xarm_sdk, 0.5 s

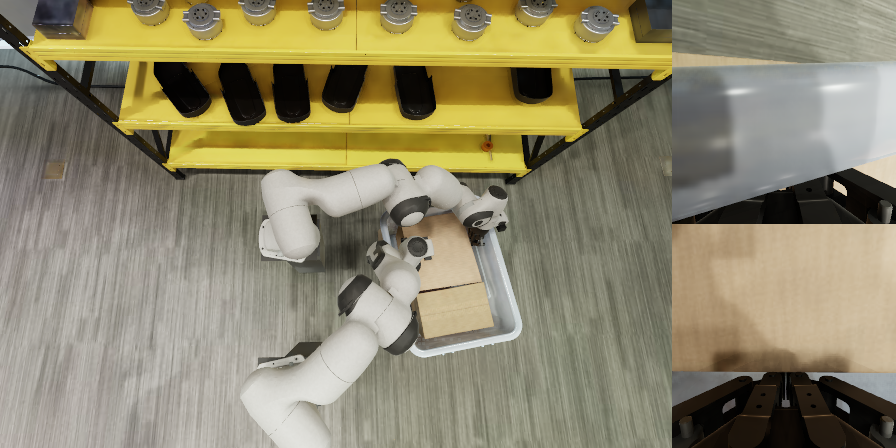R 423 214 189, 6 7 -100, 13 -99 -7, 1. L 711 257 204, 3 -38 -93, 13 -92 38, 1. Camera 125 4 1648, 0 23 -97, 100 -2 0
right.set_servo_cartesian([422.6, 213.9, 188.8, -176.2, -4.1, 7.4])
right.set_gripper_position(14)
left.set_servo_cartesian([710.6, 256.5, 203.8, 157.8, 1.1, 7.4])
left.set_gripper_position(11)

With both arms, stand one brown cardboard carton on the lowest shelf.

right.set_servo_cartesian([429.5, 215.0, 290.6, -176.1, -7.1, 7.3])
right.set_gripper_position(5)
left.set_servo_cartesian([687.7, 254.5, 292.3, 156.9, 6.1, 5.3])
left.set_gripper_position(0)
